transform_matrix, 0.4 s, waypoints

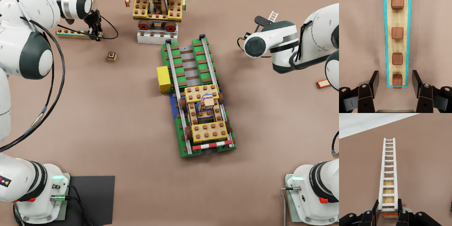R 632 -392 66, 61 -36 -71, -52 -85 -2, 32. L 695 376 28, -1 -1 -100, 100 -9 -1, 55. Camera -93 19 1035, 35 1 -94, 0 -100 -1
right matrix: 0.598 -0.521 0.609 0.632 -0.378 -0.854 -0.359 -0.392 0.706 -0.016 -0.708 0.066; gripper: 0.032
left matrix: 0.088 0.996 -0.010 0.695 0.996 -0.088 -0.010 0.376 -0.011 -0.009 -1.000 0.028; gripper: 0.055

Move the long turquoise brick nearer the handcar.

right matrix: 0.592 -0.528 0.609 0.632 -0.372 -0.849 -0.375 -0.393 0.715 -0.004 -0.699 0.063; gripper: 0.000
left matrix: 0.089 0.996 -0.008 0.698 0.996 -0.089 -0.011 0.376 -0.011 -0.007 -1.000 0.017
